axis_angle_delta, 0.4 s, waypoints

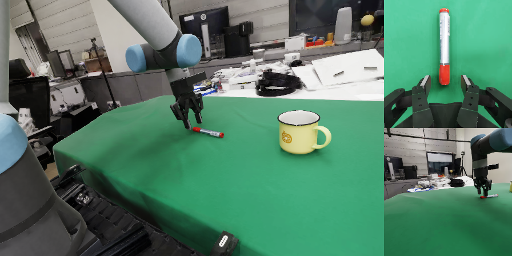R 524 57 38, -3 -18 -98, -99 11 1, 48. Camera -12 -392 314, 70 60 -39, 59 -79 -17

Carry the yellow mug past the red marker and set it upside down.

position: 0.5 -13.0 4.5; rotation: 0.96 0.23 -0.18 21.0; gripper: 4.8
